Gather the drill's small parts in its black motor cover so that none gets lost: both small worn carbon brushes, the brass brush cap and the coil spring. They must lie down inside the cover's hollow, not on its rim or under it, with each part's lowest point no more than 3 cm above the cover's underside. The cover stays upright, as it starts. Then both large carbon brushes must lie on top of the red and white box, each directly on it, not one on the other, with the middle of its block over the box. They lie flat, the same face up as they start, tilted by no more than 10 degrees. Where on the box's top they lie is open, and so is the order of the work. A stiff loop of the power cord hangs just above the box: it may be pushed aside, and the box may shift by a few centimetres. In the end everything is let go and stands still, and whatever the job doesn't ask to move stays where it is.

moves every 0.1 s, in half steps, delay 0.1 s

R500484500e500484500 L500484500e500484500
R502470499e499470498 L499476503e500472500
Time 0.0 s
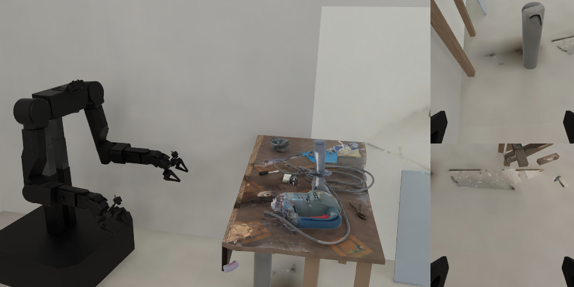C520 R400745652572557460461485409099e290718691 L458738777583550475464515408099e350718827

R502456499e499458498 L499462503e500458500
R499446498e499446498 L499452503e500448500
R500438500e499438498 L498444501e500440500
R502430499e499430498 L498436501e500432500
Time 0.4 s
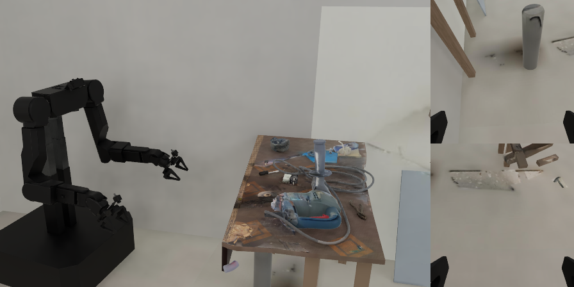C520 R400743652572557460461485409099e290716691 L458735777583550475464515408099e350716827

R501422497e499424498 L498428501e500424500
R504416498e500416500 L500420500e497416499
R504416498e500408500 L502420499e497408499
R504416498e500400500 L503418501e497400499
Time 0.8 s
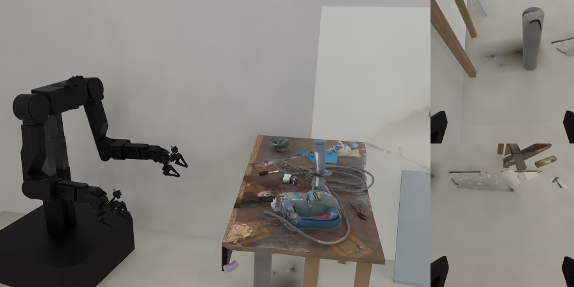C520 R400737653572557460461486409099e290713691 L457730777583551476464514408099e350713828

R500416496e499392503 L502418499e497394497
R501416491e499384503 L504414498e496386495
R501416493e500378504 L503416497e494378492
R501416493e500370506 L506414498e494372490
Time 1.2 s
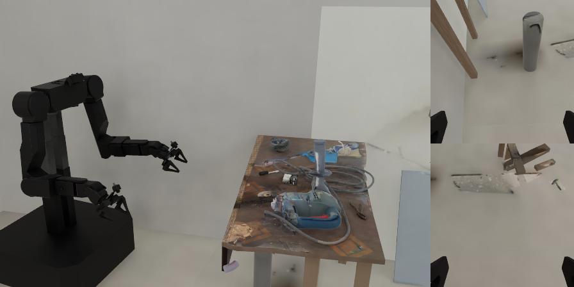C520 R400730653572557461461486409099e290710691 L457723778583551476464514408099e351709829

R504428494e502376510 L504430498e491378489
R504440494e503384512 L504444498e488386488
R502438495e504376514 L502442499e487378486
R502444495e504382514 L500448500e487384486
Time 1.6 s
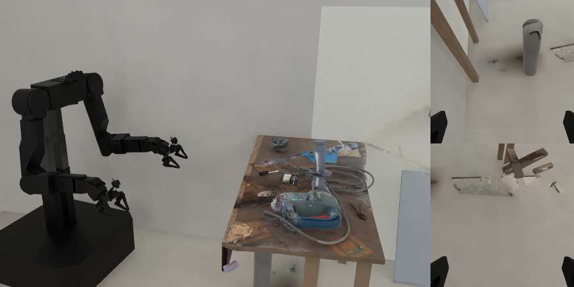C520 R400725653572557460461486409099e290707690 L458718777583550476464515408099e351706829

R502436495e504374514 L502440499e487376486
R502442495e504380514 L500446500e487382486
R502434495e504372514 L502438499e487374486
R502440495e504378514 L502444499e487380486
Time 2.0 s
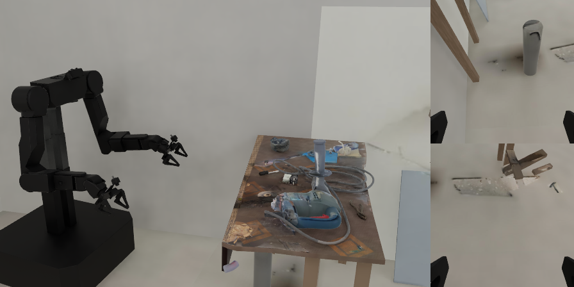C520 R400723653572557460461486409099e290704690 L457715778583550476464515408099e351703829

R504444494e504384514 L502450499e487386486
R502438495e504376514 L502442499e487378486
R502444495e504382514 L500448500e487384486
R502436495e504374514 L502440499e487376486
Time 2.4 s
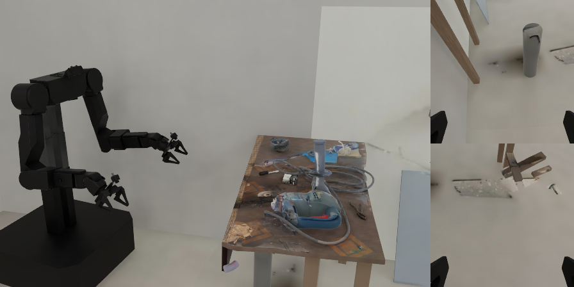C520 R400719653572557460461486409099e290701690 L458712777583550476464515408099e351700829

R502442495e504380514 L502446499e487382486
R502434495e504372514 L502438499e487374486
R502442495e504378514 L502444499e487380486
R504446494e504384514 L502450499e487386486
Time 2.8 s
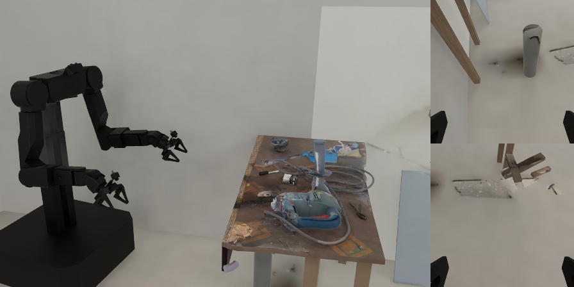C520 R400716653572557460461486409099e290698690 L457709778583550476464515408099e351697829

R502440495e504376514 L502442499e487378486
R502444495e504382514 L500448500e487384486
R502436495e504374514 L502440499e487376486
R502442495e504380514 L500448500e487382486
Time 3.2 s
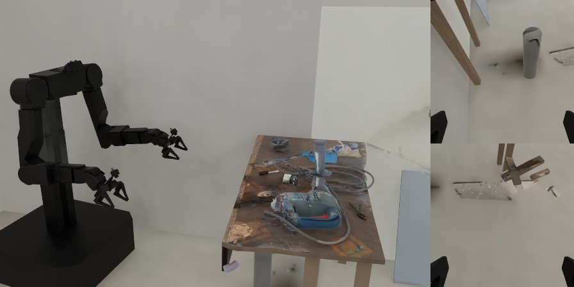C520 R400713653572557460461486409099e290695690 L457706777583550476464515408099e351694829

R502434495e504372514 L502438499e487374486
R502442495e504378514 L502444499e487380486
R504446494e504384514 L502450499e487386486
R502440495e504376514 L502442499e487378486
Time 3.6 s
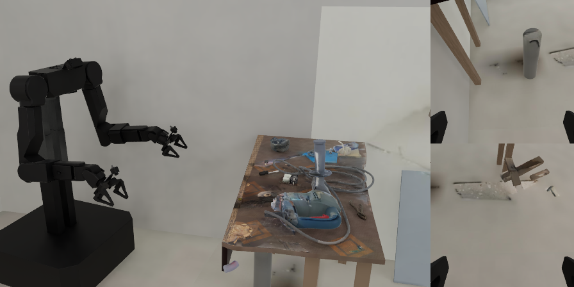C520 R400710653572557460461486409099e290692690 L457703777583550476464515408099e351691829

R502444495e504382514 L500448500e487384486
R502436495e504374514 L502442499e487376486
R502442495e504380514 L502448499e487382486
R502434495e504372514 L502438499e487374486
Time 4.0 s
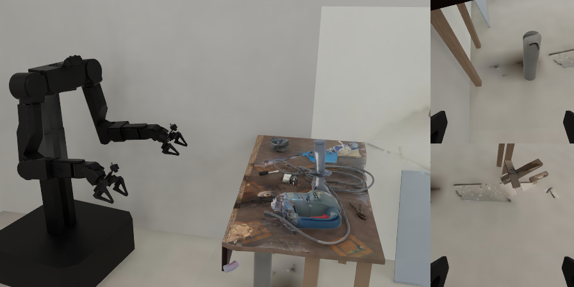C520 R400707653572557460461486409099e290689690 L457700777583550476464515408099e351688829

R501442493e504378514 L502444499e487380486
R504446494e504384514 L502450499e487386486
R501440493e504376514 L502442499e487378486
R501444493e504382514 L500448500e487384486
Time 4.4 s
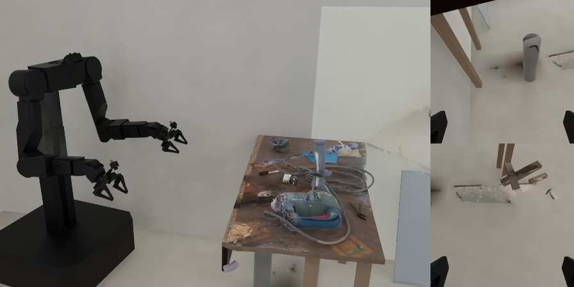C520 R400704653572557460461486409099e290686690 L458697777583550476464515408099e351685829

R501436493e504374514 L502440499e487376486
R501442493e504380514 L500448500e487382486
R501434493e504372514 L502438499e487374486
R501442493e504378514 L502446499e487380486
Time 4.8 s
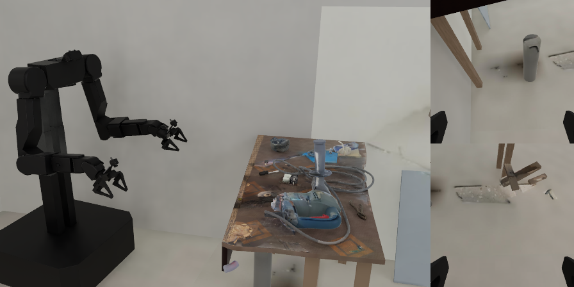C520 R400701653572557460461486409099e290683690 L457694777583550476464515408099e351682829

R503446492e504384514 L502450499e487386486
R501440493e504376514 L502442499e487378486
R501444493e504382514 L500448500e487384486
R501436493e504374514 L502442499e487376486
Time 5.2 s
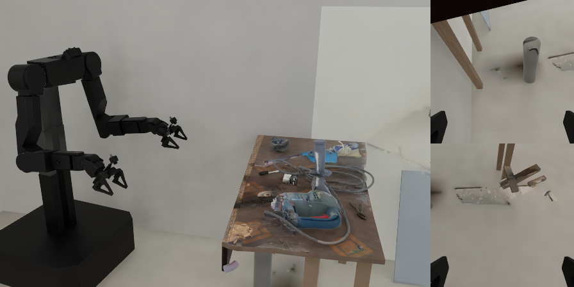C520 R400698653572557460461486409099e290680690 L457691777583550476464515408099e351679829

R501442493e504380514 L500448500e487382486
R501434493e504372514 L502440499e487374486
R501442493e504378514 L502446499e487380486
R503446492e504384514 L502450499e487386486
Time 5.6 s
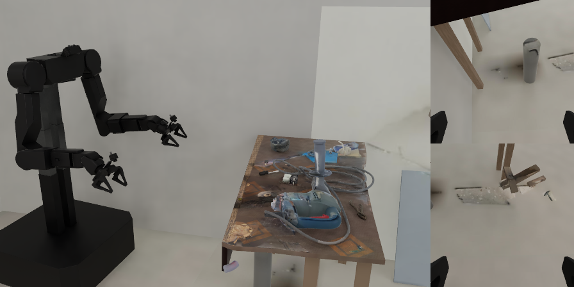C520 R400695653572557460461486409099e290677690 L457688777583550476464515408099e351676829

R501440493e504376514 L502442499e487378486
R502444495e504382514 L500448500e487384486
R501436493e504374514 L502440499e487376486
R502442495e504380514 L502448499e487382486
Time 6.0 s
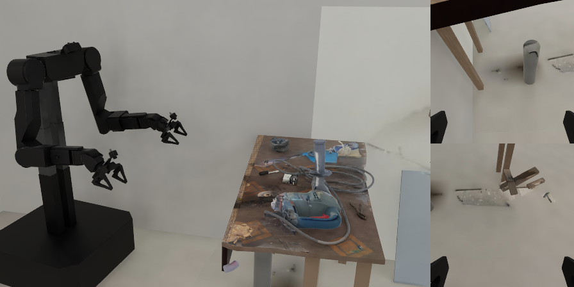C520 R400692653572557460461486409099e290674690 L457685777583550476464515408099e351673829

R502434495e504372514 L502438499e487374486
R501442493e504378514 L502446499e487380486
R504448494e504384514 L502450499e487386486
R501440493e504376514 L502444499e487378486
